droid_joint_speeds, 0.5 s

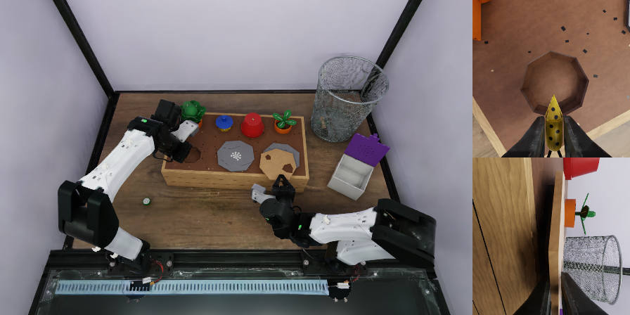R joints 67 72 16 24 67 -60, 241 -144 130, 97 -8 -21, 21 -2 98, 7. L joints -20 88 74 -55 5 13, 323 178 162, 31 -20 -93, -55 -84 0, 13. Camera -177 4 938, 53 0 -85, -1 -100 0

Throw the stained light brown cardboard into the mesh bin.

[-0.02, -0.34, 0.39, -0.72, -0.02, -0.02, 1.00, -0.07, -0.02, -0.03, 0.06, 0.01, -0.06, 0.87]
